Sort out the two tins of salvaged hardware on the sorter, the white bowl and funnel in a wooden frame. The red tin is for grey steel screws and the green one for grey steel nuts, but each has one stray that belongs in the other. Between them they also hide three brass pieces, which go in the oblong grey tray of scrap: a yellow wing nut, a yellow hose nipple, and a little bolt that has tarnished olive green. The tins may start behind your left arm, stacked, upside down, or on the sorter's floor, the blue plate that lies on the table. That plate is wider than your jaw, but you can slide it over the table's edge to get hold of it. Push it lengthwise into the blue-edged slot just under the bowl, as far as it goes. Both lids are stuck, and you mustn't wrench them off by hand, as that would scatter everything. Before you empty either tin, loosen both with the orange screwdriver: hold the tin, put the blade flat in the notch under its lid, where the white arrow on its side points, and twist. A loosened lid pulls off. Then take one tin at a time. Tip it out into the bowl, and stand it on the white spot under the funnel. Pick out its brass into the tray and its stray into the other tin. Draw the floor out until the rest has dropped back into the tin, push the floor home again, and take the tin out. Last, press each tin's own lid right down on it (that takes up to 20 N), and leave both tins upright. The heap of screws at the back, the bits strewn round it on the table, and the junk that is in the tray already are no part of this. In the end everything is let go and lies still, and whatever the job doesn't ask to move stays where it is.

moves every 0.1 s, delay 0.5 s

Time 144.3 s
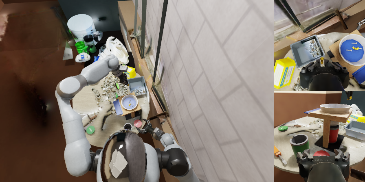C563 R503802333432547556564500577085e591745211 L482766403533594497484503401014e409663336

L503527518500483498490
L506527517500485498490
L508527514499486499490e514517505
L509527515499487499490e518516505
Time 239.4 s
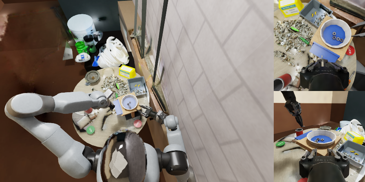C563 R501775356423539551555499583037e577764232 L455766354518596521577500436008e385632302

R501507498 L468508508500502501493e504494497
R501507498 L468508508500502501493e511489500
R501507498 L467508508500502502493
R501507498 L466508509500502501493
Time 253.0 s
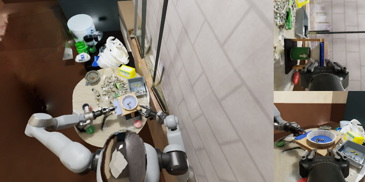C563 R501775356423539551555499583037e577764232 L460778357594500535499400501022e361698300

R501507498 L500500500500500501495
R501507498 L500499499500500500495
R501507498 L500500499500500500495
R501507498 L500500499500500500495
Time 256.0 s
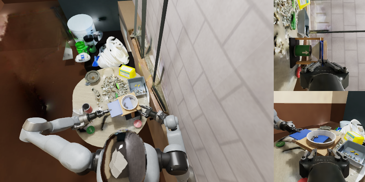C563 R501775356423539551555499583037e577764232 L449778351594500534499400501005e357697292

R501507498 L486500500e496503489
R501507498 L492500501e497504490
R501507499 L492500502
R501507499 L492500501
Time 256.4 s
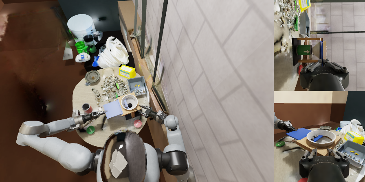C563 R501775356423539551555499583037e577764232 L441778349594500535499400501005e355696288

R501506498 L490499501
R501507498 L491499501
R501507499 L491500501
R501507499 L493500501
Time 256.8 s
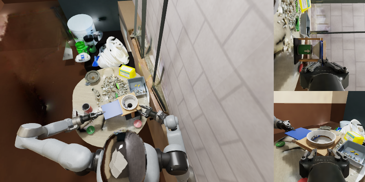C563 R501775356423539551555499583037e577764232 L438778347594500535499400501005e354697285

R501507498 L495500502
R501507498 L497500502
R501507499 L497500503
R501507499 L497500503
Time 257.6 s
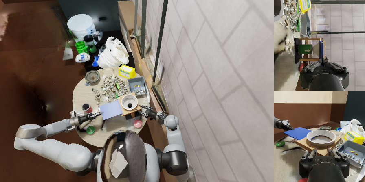C563 R501775356423539551555499583037e577764232 L434778346594500535499400501005e353697283

R501507498 L498499503
R501507498 L498500503
R501507499 L498500503
R501507499 L499499503
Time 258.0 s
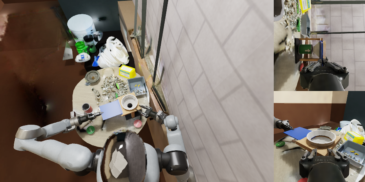C563 R501775356423539551555499583037e577764232 L434778346594500535499400501005e353697282

R501506498 L499499503
R501507498 L509500507500500500508
R501507499 L519500510
R501507499 L526499511
R501507498 L527499510
R501507498 L527499510
R501507499 L526499510e503508504
R501507499 L526499510e503509504
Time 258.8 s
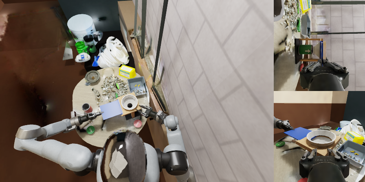C563 R501775356423539551555499583037e577764232 L436778347594500535499400502005e353697283

R501507498 L523499509
R501507498 L516499506
R501507499 L512500505
R501507499 L512500506
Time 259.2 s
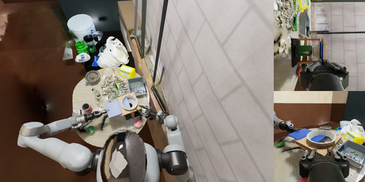C563 R501775356423539551555499583037e577764232 L447778351594500535499400501005e355699287

R501507498 L513500506
R501507498 L510500505
R501507499 L507500503
R501507499 L506500503
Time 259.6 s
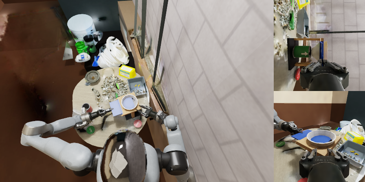C563 R501775356423539551555499583037e577764232 L454778354594500535499400501005e356701289

R501507498 L507500504
R501507498 L508500504
R501507499 L507500504
R501507498 L505500503
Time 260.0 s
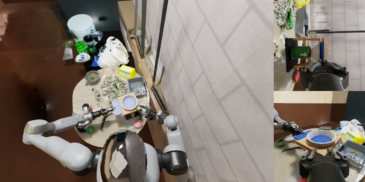C563 R501775356423539551555499583037e577764232 L458778356594500535499400501005e357702291

R501507498 L503500503
R501507499 L503500502
R501507498 L503499502
R501507498 L503499502
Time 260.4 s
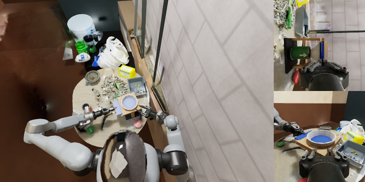C563 R501775356423539551555499583037e577764232 L461778357594500535499400501005e358703292

R501507499 L503500502
R501507498 L503500502
R501507498 L503500502
R501507499 L503499502
R501507498 L503499502
R501507498 L503500502
R501507499 L503500502
R501507498 L503500502
R501507498 L503499502500500500517
R501506499 L503499502500500500517
R501507498 L502500502501500500512
R501507499 L500501503
R501507499 L500500502
R501507498 L499501503
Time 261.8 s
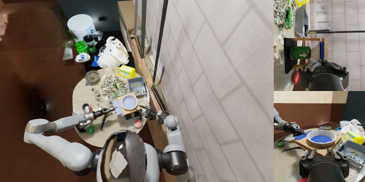C563 R501775356423539551555499583037e577764232 L461778357594500535499400502007e358703292

R501507498 L499501503
R501507499 L499501503
R501507499 L499501503
R501507498 L486501498
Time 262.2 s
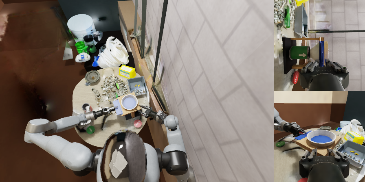C563 R501775356423539551555499583037e577764232 L462777357594499534499400501022e358703292

R501507498 L473501493
R501507499 L474505494504500503500
R501507498 L483508496508501506500
R501506498 L492507498512502507500
R501507499 L495508500515502508500
R501507499 L497508500516502509500
R501507498 L497508501516503509500e498502495
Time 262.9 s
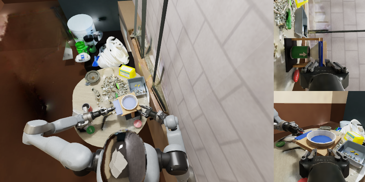C563 R501775356423539551555499583037e577764232 L456777355594499534500400499022e357702290

R501507498 L497507501516503508500e498502494
R501507499 L496509502516502509500
R501507498 L497510500515502509500
R501507498 L498507501515502508500
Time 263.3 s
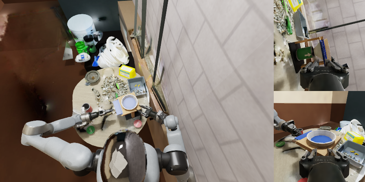C563 R501775356423539551555499583037e577764232 L453781353595504531511402481022e356701289

R501507499 L501507501516503508540
R501507499 L503508502516503508540
R501507498 L508510504515503508540
R501507498 L514510504515503508535
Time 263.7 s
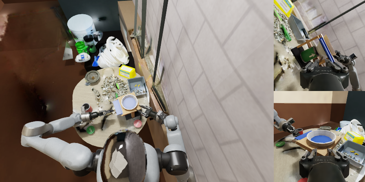C563 R501775356423539551555499583037e577764232 L453785352595511528522412458022e356702288

R501507499 L518511505516503508523
R501507499 L520511506516503508511e504507505
R501507498 L519511506515503508500e504507505
R501507498 L518509506515503508500
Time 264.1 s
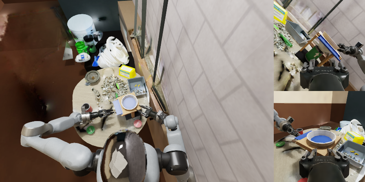C563 R501775356423539551555499583037e577764232 L453789353595516527530426440053e356701288

R501507499 L516509505515503508500
R501507498 L514506505514503507500
R501507498 L509503502508502504500
R501507499 L507502502508502504500
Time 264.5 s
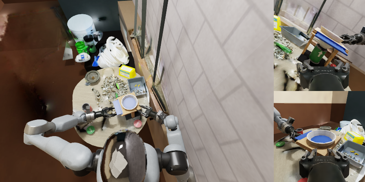C563 R501775356423539551555499583037e577764232 L459795356593524527536450421087e358703291

R501507498 L507504503511502505500e500505497
R501507498 L508502503510502504500e500506496
R501507499 L505500502504501502500
R501507498 L504501502504500502500
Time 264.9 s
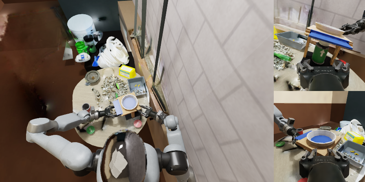C563 R501775356423539551555499583037e577764232 L465799358591529529537471412087e359704294

R501507498 L505503502508501504500
R501507499 L507502502509502504500
R501507498 L507502501507502504500
R501507498 L504500501503501502500e499504497
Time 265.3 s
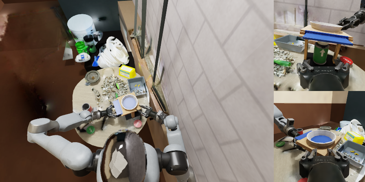C563 R501775356423539551555499583037e577764232 L467800359590532530536485408087e359706294

R501507499 L502499500e499504496
R501507499
R501507498
R501507498
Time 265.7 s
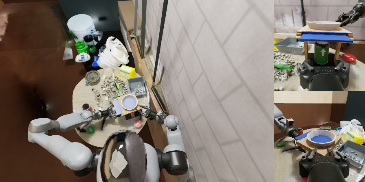C563 R501775356423539551555499583037e577764232 L469802361588534532535497406087e360706294

R501507499
R501507498
R501507498
R501507499
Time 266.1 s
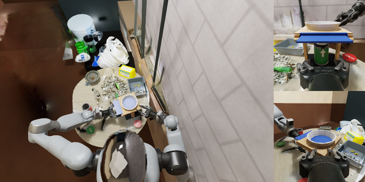C563 R501775356423539551555499583037e577764232 L470801361588534532535499406087e360707294

R501507499
R501506498
R501507498
R501507499
R501507499 L510502504
R501507498 L521504507
R501507498 L527504509
R501507499 L525505510
R501507498 L513504507e506511503
R501507498 L512503506e505511501
R501507499 L512504507
R501507498 L515502507
R501507498 L508502505
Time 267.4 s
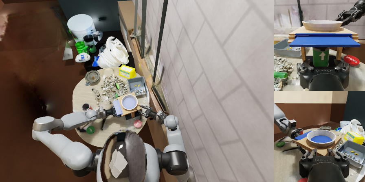C563 R501775356423539551555499583037e577764232 L477803363588534532534498406087e362710297

R501507499 L506503505
R501507499 L507503505
R501507498 L509501504
R501507498 L507502504
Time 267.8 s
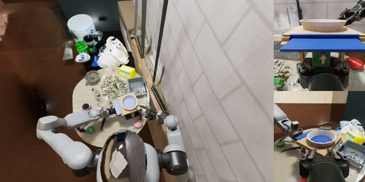C563 R501775356423539551555499583037e577764232 L483804365588534532534498406087e365714300

R501507499 L506502505
R501507498 L504501504
R501506498 L504501503
R501507499 L505501504
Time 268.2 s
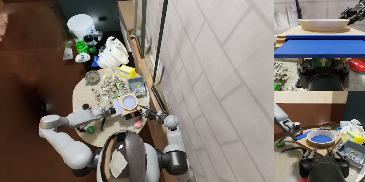C563 R501775356423539551555499583037e577764232 L486805366588534532534499406087e367715302

R501507499 L504501503500499500460
R501507498 L501501503500499500460
R501507498 L500501501500500500460
R501507499 L500501500500500500460
